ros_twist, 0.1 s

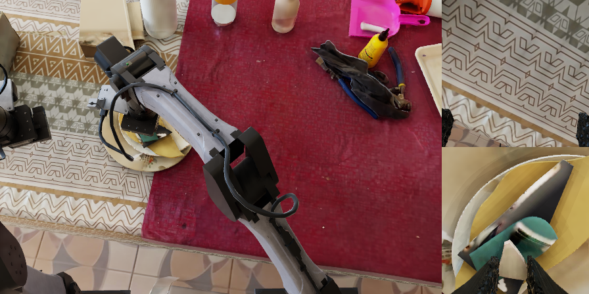R 382 106 60, 8 6 -99, 98 -21 7, 23. L 315 339 118, 16 5 -99, 31 -95 1, 93. Camera -10 -9 903, 37 -5 -93, -1 -100 5

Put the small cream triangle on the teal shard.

right_twist: {linear: {x: 0.001, y: 0.001, z: -0.005}, angular: {x: 0.00, y: 0.00, z: 0.00}}
right_gripper: {position: 0.019}
left_twist: {linear: {x: -0.011, y: -0.005, z: 0.001}, angular: {x: 0.01, y: -0.06, z: -0.04}}
left_gripper: {position: 0.094}
